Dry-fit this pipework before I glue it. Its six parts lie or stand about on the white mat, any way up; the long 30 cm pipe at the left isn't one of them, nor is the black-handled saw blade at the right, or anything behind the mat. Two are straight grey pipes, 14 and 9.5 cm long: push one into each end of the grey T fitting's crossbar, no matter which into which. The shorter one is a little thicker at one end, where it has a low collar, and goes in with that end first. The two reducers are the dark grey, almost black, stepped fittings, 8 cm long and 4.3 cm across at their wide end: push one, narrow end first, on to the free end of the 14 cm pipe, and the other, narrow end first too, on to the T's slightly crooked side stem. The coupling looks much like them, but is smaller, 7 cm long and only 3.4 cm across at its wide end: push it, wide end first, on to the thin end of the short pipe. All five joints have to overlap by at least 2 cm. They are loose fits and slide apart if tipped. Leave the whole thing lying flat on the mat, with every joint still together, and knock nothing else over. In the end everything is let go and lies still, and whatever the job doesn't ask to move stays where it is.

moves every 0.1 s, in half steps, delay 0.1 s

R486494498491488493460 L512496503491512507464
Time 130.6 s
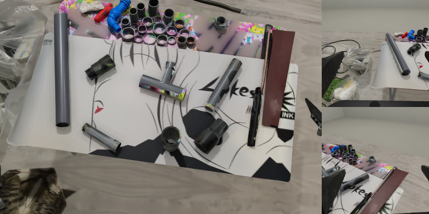C571 R579708331458529586590500544102e623714182 L417704295506526596600500494102e437715142

R474488499482478486460 L524492505484524514464
R455474505484476484463e627402580 L537484511484528516473e384426510
R441474507484476484483e642354588 L549486514482526514491e383416516
R452494500486482486494 L539494509487518510500
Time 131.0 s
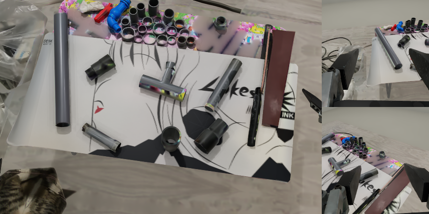C571 R570705331448543573581499558057e640701195 L425702297520539590597507475066e420705145

R453500504490486487500 L543492511491516509500
R441502507489484489500e556404587 L559494513489520507500e424434531
R427502505487480488500 L569492516487522508500e411412539
R432512510489482489500 L567504514487522508500
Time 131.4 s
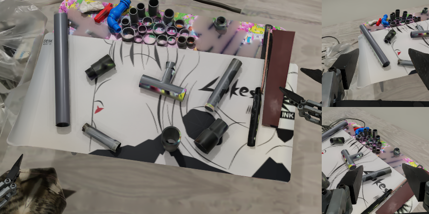C571 R560704332444552565575498566056e653682211 L434701300528546585593510464066e406695150

R434516514491484489500 L571508515489522509500
R434520514491486489500e511380610 L572510517489522507500e432412562
R461512509495492493500e504416569 L543506509492514503500e453424539
R463522510493492493500 L539516507491512505500
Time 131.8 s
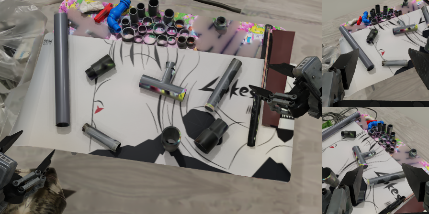C571 R546706334441559555567498574056e657662232 L448701303537553576586511450066e392679161

R450530514493490493500 L553520512491516505500
R440534517493486489500 L571522515491522505500
R467528510493492493500 L539516509494512503500
R468528514495492493500 L535522508494512503500
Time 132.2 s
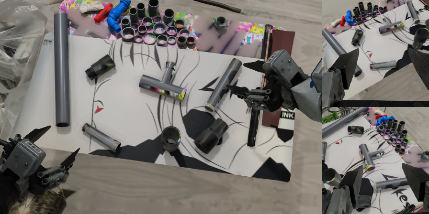C571 R536711337441564548562498579056e653645248 L459705305544559568579510440066e384663173

R456536517493490493500 L551530512492516503500
R444544515493488491500e436422593 L561538511489520505500
R468528512497494494500e455446557 L535528506494512503500
R472532513497492494500 L534530506494512503500
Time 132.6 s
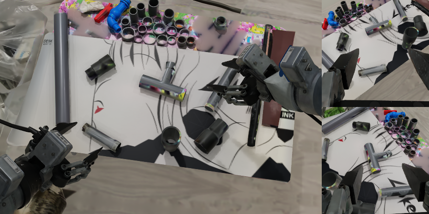C571 R527717339440569541556499583056e644634263 L469709307550563560572508431066e381646188

R459538519495490493500 L547538508494516503500
R449548520493488491500 L557546511492520503500e512444602
R468530514497494496500 L533532508494512501500
R470532514497494496500 L531532508496512502500
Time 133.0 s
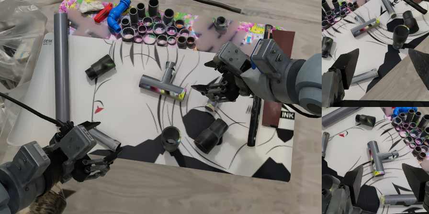C571 R520724342441573535550499586056e633628275 L478716308555566551564506423066e383636204

R460544517495490493500 L545540510494518501500
R449552520493488491500 L553550509492522503500
R472532515495494495500 L529532510496512502500
R472534515497492496500 L527534509496514502500
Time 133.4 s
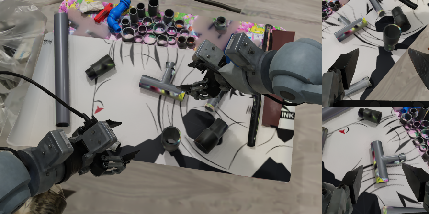C571 R512732345443577529545500589056e622627285 L487724310560569541554504416066e387631219

R466544516495490493500 L537542509496520502500
R462548515495488491500 L537544511496520502500
R474536517497492494500 L525534509496514502500
R480528514498496496500 L519528510498508500500
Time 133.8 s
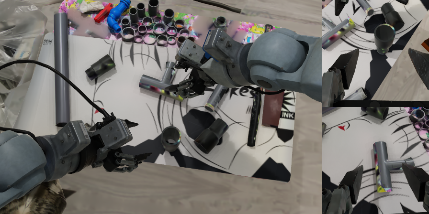C571 R506740347444580522538501592056e612629292 L494731311564570531543501410066e391631231

R485524508498498498500 L517524508
R487520505 L516522504500502500500
R489516505498498498500 L514516504
R490514503 L511512505
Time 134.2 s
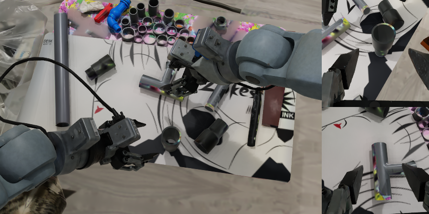C571 R503744349446581520537501593056e607631295 L497736312565570529540501408066e394632238

R490512503 L509512505500502500500
R492512501498498500500 L510512503
R490512503 L510512503
R492510503 L508510503500502500500
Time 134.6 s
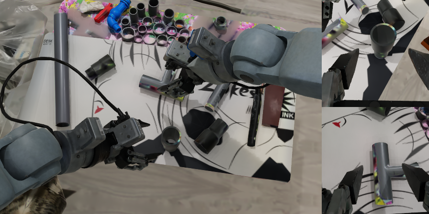C571 R501747350446582519536502593056e605632297 L499738313565570528539501408066e395633240

R496506502 L506504503
hold
hold
R496500498
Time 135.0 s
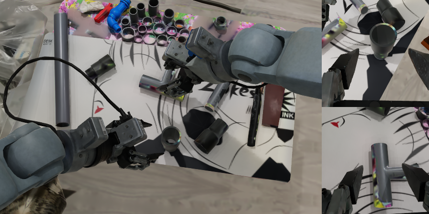C571 R501748350446582519536502593056e604633297 L500739313565571528539501408066e396633242

R496500498
hold
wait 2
R485520504 L515516506
R473538507 L531532512
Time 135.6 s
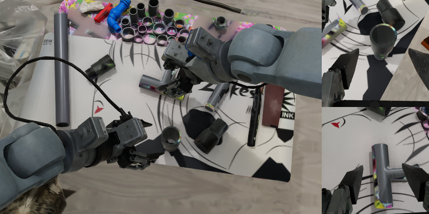C571 R500748350446582519536502593056e603633298 L500740313565570528539501408066e397634243

R471548509 L537542513
R474546511 L535540514
R478538511 L529532512
R483530510 L523526509
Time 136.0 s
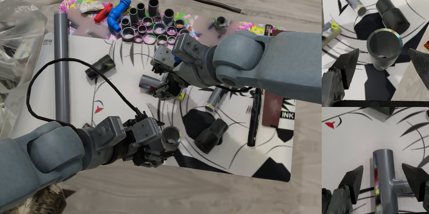C571 R494758351446582518535502594056e596639301 L508748316565570528538501408066e402638251

R489520509 L513516508
R493512507 L507510505
R500506504500500500460 L503504504500498500460
R500500504500500500460 L502502500500500500460
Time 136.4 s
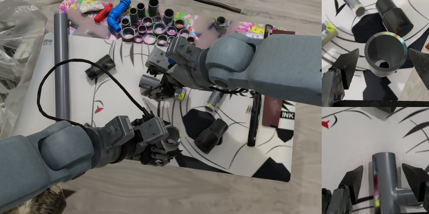C571 R492761352446582518535502594051e594641303 L510750317565570528538501408061e404640254

R502500502500500500460 L500500500500500500460
R502500502500500500468 L498500500500500500460
R502500500500500500468 L498500500500500500460
R502500502500500500468 L500500500500500500460
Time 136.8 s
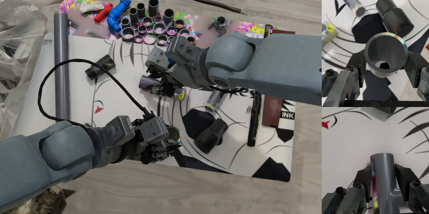C571 R492761353446582518535502594033e593641303 L510750317565570528538501408043e404640254

R502486502 L500488500
R502472502 L498474500
R500444502 L500446500
R498426500 L502426500
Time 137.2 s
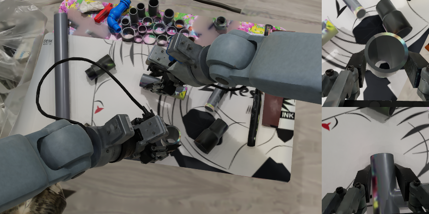C571 R493756353446583518535502594033e594639302 L510746317565571528539500408043e403638253

R496444502 L504446502
R496476502 L502478502
R500500496
hold
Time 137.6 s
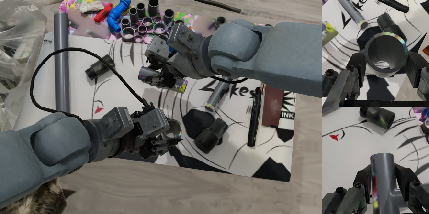C571 R492749353446582519535502594033e596635301 L510739317565570528538501408043e402634250

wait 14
R500494500514494498490
R500488502529490495490
R497490496535486496490 L484484500
R495494493534486498490 L468468500
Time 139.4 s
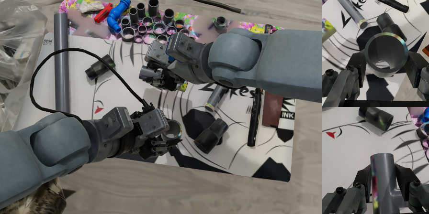C571 R492748354446580527531488595033e597634300 L510738317565570528538501408043e401634249

R495502489529488497490 L449460506498502502490
R495502489525488497490 L441462505494506501490
R495502493522490499490 L438464515496504503490
R495504493522492499490 L435464520494504503490
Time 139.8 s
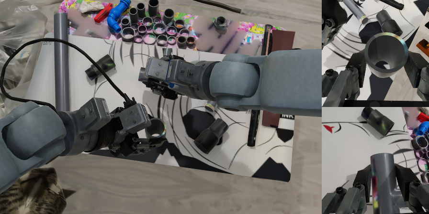C571 R492748353445573540522467592033e597633300 L499731316566572522535497406043e398629242

R493508491524492499490 L437462521490506503490
R494512485522490499490 L432460528488506503490
R495510487512494499490 L455474523494502501490
R495508491514494500490 L462472532494500501490
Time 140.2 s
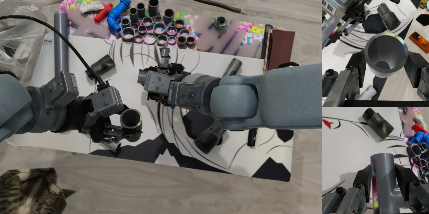C571 R491749352443568547517454587033e596634300 L489724318566574514531490405043e398626240

R491504493522492499490 L460464529488500501490
R494512485522492499490 L450450548488498499490
R496510485512494499490e500518504 L468468534494498499490
R495510487512496499490e497520506 L490470545492494497490
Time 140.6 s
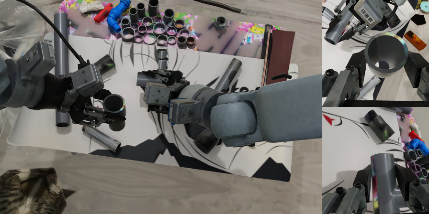C571 R490750351442561553513442581033e594637302 L481717323567574507530482406043e400624242

R491504491520494500490 L508462551485492492490
R490510483522492499490 L508454567485488492490
R492512479524492499490 L520468567487482490490
R491508479528492499490 L539480563488478486490
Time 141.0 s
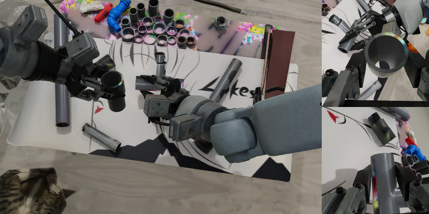C571 R489751350439553559510431572033e592641303 L483710333570571504535470411043e405624249

R492508479522494499490 L537492547489484489490
R491506475524492499490 L534512534492484487490
R487498474532492500490 L541526531492480485490
R493508477520494498490 L527526513493488491490
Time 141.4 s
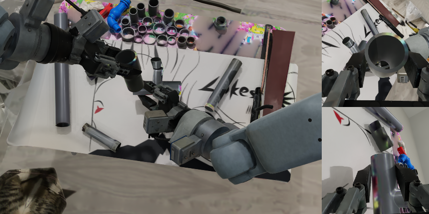C571 R488750347437540566507418556033e588646304 L490709342576564509544460419043e408628254

R491504475520494498490 L512512501
R489486478532494500490 L504502502
R486490466534494498490e479552504 L504502502
R490490469532496498490e486550502 Le507490505
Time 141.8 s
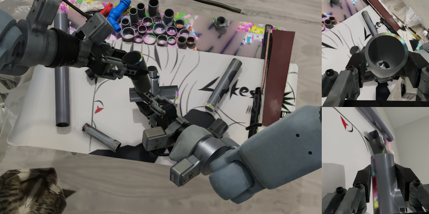C571 R486749342434527570504408539033e583653306 L492712343577563510545457422043e408630255

R491492479520498500490 Le510486503
R490490485518498500490
R491486489520498500490
R492490485518498500490
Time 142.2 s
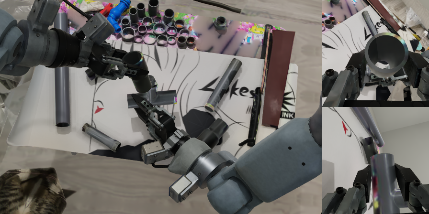C571 R485747338434515573503403523033e581660306 L493712343577562510545457422043e409629256

R494492487516498500490
R493494491510498499490
R495492493518498498490e502530496
R495486491531500498490e501546494
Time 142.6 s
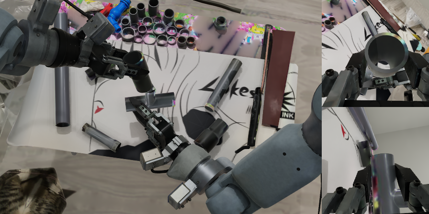C571 R484745336433508574502401512033e579664306 L493712343577562510545457422043e409629256

R499494494522502499490 Le508488503
R495500495508500501490 Le508488503
R494494499
R496494500
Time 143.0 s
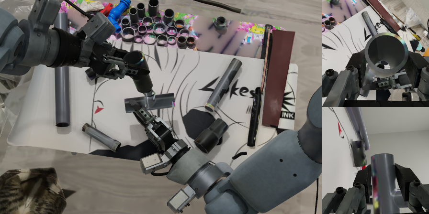C571 R484744335433500575500400500033e579670305 L493712343577562510545457422043e410628256

R496494498
R496496500
R496498500
hold
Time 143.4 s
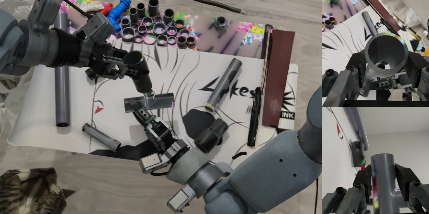C571 R484744335433500574501400500033e579670305 L493712343577562510545457422043e410628256

hold
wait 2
L502508500502500502490
L504516500504500502490
L504514498
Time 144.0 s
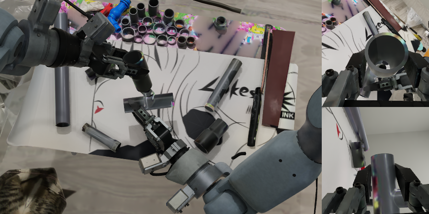C571 R483744335433499574501400500033e579670305 L493713344577563511545459421043e410628256

L503514494
L502516496
L501512494
L501508492
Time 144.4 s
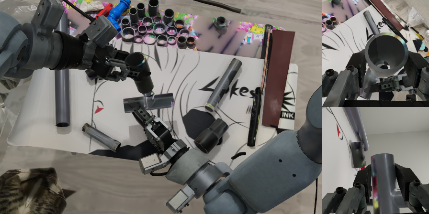C571 R483744335433499574501400500033e579670305 L494715343577563512545459421043e410628256

L501504488502498500490
L501504488
L501500488508498501490
L503500492512498501490
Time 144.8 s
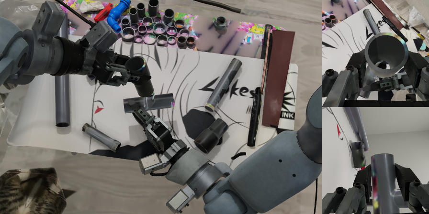C571 R483744335433499574501400500033e579670305 L494715342576563514546461421043e408628255

L503502488514498502490
L503504488514498504490
L503504488514498504490
L503504490514500502490
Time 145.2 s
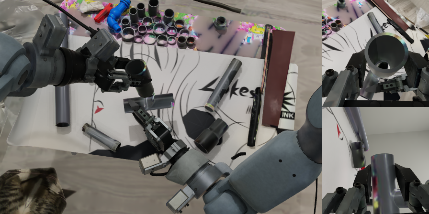C571 R483744335433499574501400500033e579670305 L494716341575563523549471418043e405627250

L503510488512500501490
L503512490508498501490
L505512493506498501490
L503514494
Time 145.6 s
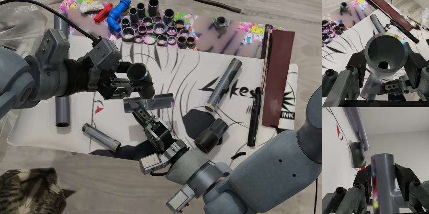C571 R483744335433499574501400500033e579670305 L495717340574561528550478416043e403628248

L503518494
L503518494
L502518496
L504518497
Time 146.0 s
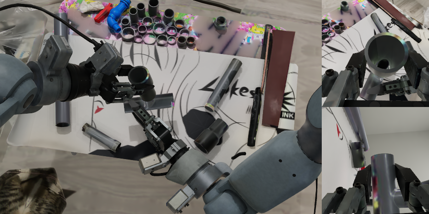C571 R483744335433499574501400500033e579670305 L495720339574561528550478416043e402628248

L502514496
L500508498
hold
hold
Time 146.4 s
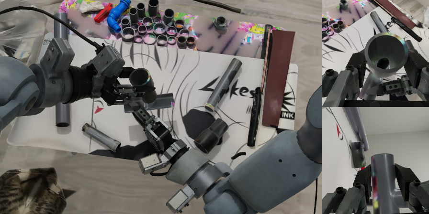C571 R483744335433499574501400500033e579670305 L495721339574561528550478416043e402629249

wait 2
L500502498502500500520
L500502498502500500520
L500500498500500500518
L498500500500500500506
hold
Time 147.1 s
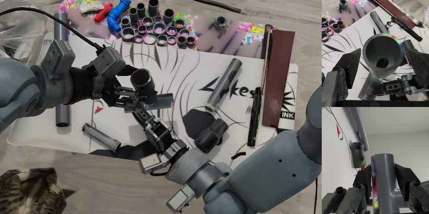C571 R483744335433499574501400500033e579670305 L496722338574561528550479416061e402629248

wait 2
L477494491501510506500
L456488481501518512500
L442504481504524517500
L442526477506528519500
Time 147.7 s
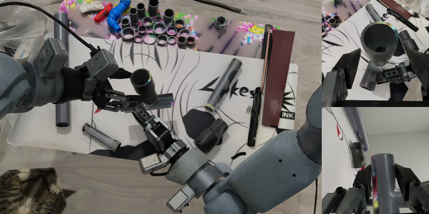C571 R483744335433499574501400500033e579670305 L490721335573565521543482411062e402627248

L465526488501516512500
L471528490501516510500
L464542483504526515500
Re510506497 L467538488503518510500
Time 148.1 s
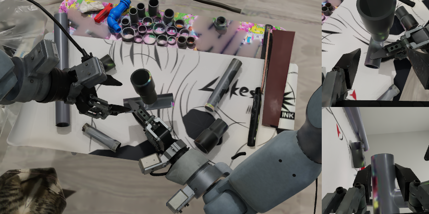C571 R483744335433499574501400500033e579670305 L481729330568573510526488404062e404627250

R500500500494500499490e514492500 L467536490503518510482
R502502500486500498490 L460546485504528515482
R500496502478498497490 L455548486504532519487
R501492506474500497490 L457540491506532519500
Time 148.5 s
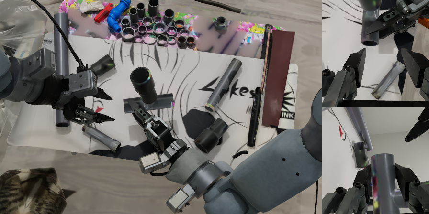C571 R483745335433507574500400509033e581666305 L473737327561579500509492401045e407628254

R505488511474502497490 L458528497506532517500
R503488512474504497490 L458522497506532515500e518508520
R502488520476508497490 L462516501508532517500e516506518
R499488524476510499490e496446500 L467508504508532515500
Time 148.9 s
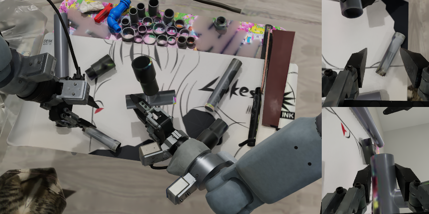C571 R485744338436523573497404528033e584656306 L464743325549587490486497401044e412628258

R501492528478512501490e492452501 L477500505508532515500
R496492530482512500490 L475502505508530515500
R498498518488508499490 L487500505505520509500
R496494516492508501490 L492502503505516507500
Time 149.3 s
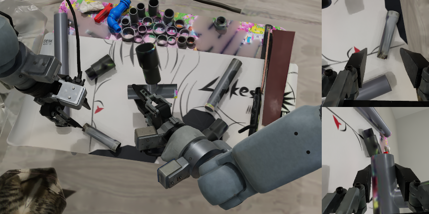C571 R485743343442534575500409541033e584649306 L460743326539591486467500406044e415628261

R502502518490510501490 L490506501505518509500
R500500520490510501490e488484501 L494504501505518509500
R500498516494508501490e482482500 L498502502503514506500
R494496513496506500490 L500506500503512506500
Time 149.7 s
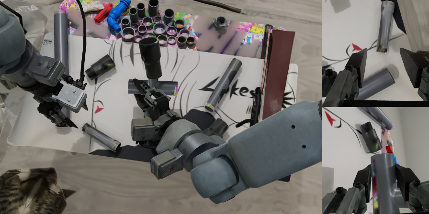C571 R485744346448538576504412547033e583647306 L458744326532594485456500410044e418627262

R500504514494508499490 L500512500505516507500
R496500516494510501490 L502512498505518507500
R497500512496508502490 L504510497503512506500
R496502503 L504504498502506502500
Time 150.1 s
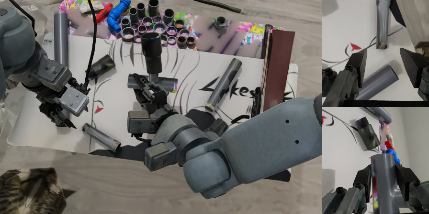C571 R486744349453541578507414550033e581646306 L458747326526596485447501415044e420626264

Re492494501
Re492492501
hold
hold
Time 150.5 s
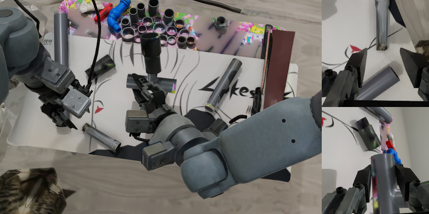C571 R485745349453542578507414551033e580646306 L458747325525596485446501416044e420626264

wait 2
L504522497
L509544493
L514556486
L516554484
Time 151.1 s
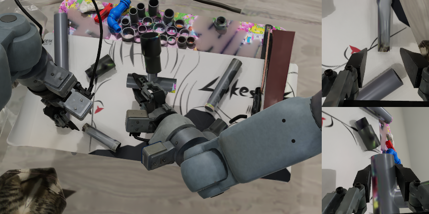C571 R485745349453542578507414551033e580646306 L459753325525596486446502416044e421628265

L514542488
L509536489
L507524495
L505516495
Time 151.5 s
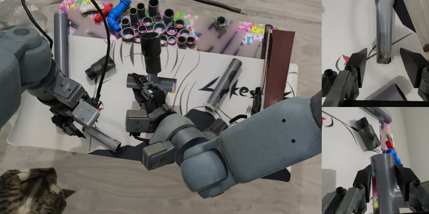C571 R485745349453542578507414551033e580646306 L461760323526596485446501416044e421632267

L502506498500500502460
L502504498500500502460
L502502498500500500467
L502502498500500500480
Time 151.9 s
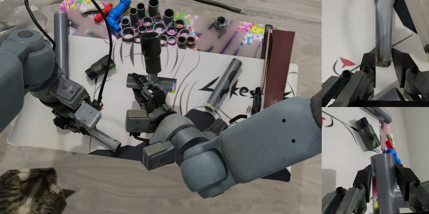C571 R485745349453542578507414551033e580646306 L461761323525596485446501416021e422632267

L502500498500500500480
L500500498500500500480
L500488498
L500474500
L500446502
L502426502
